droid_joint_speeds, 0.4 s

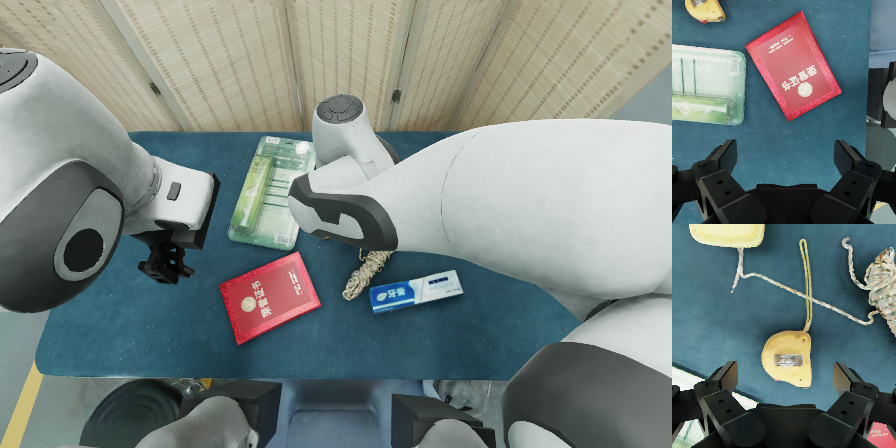R joints 13 22 16 -120 -9 142 60, 509 31 100, -1 1 -100, -94 -34 0, 85. L joints 0 -41 0 -155 1 113 45, 325 250 302, -1 2 -100, -100 1 1, 85. Camera 188 3 766, 38 4 -92, 9 -100 -1

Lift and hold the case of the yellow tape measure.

[0.01, 0.00, -0.01, 0.00, 0.00, 0.00, 0.00, 0.00, 0.00, 0.00, 0.00, 0.00, 0.00, 0.00, 0.00, 0.00]
